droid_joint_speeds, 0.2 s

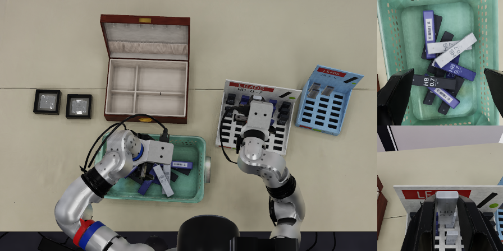R joints -55 -26 10 -15 78 58 -74, 402 -118 212, 94 -12 -33, -13 -99 -1, 19. L joints -67 68 -44 -13 -14 41 -88, 261 128 130, -6 -37 -93, -99 11 2, 70. Camera 1 35 1367, 28 1 -96, 3 -100 0

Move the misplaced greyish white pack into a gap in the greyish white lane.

[-0.09, -0.08, -0.07, 0.33, 0.07, 0.10, 0.17, 0.92, 0.00, 0.00, 0.00, 0.00, 0.00, 0.00, 0.00, 0.12]
